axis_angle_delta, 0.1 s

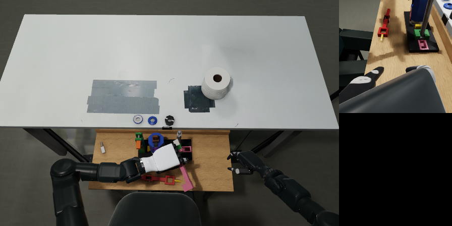R 375 -278 66, -3 85 -52, 100 3 0, 34, tips -17 86 194, -10 135 187, -19 101 133, -40 110 125, -61 122 120. L 337 -70 149, -23 -60 -77, 31 -79 53, 16, tips 60 103 162, 52 153 156, 50 112 118, 72 114 107, 94 120 97. Camera 77 -37 1145, 44 2 -90, 5 -100 0

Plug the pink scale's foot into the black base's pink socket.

right position: 0.1 0.1 0.2; rotation: -0.84 0.51 -0.21 0.2; gripper: 4.0; thumb: 0.0 0.0 0.0
left position: 0.3 -0.6 0.4; rotation: 0.59 -0.80 -0.06 9.3; gripper: 0.0; thumb: 0.0 0.0 0.0; index: 0.0 0.0 0.0; middle: 0.0 0.0 0.0; ring: 0.0 0.0 0.0
